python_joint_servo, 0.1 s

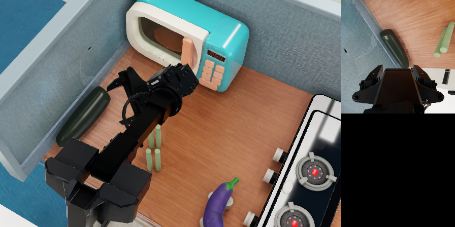R joints 5 18 10 41 77 15, 314 134 121, -21 64 -74, -49 -72 -49, 56. Camera -11 -160 857, 42 25 -87, 51 -86 0
arm.servo_j([0.094, 0.322, 0.166, 0.718, 1.347, 0.268])
arm.gripper.move(0.056)

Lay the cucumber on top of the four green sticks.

arm.servo_j([0.165, 0.268, 0.246, 0.707, 1.203, 0.187])
